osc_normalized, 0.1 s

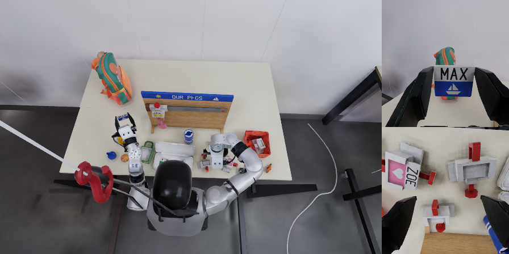R 240 -157 95, -1 -5 -100, -5 100 -5, 79. L 346 271 258, 88 41 23, 42 -91 0, 47. Camera -107 -45 1069, 46 1 -89, 4 -100 1

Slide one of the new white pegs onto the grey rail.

[-0.011, 0.012, -0.014, -0.003, 0.021, 0.012, -0.98, 0.000, 0.000, 0.000, 0.000, 0.000, 0.000, 0.95]
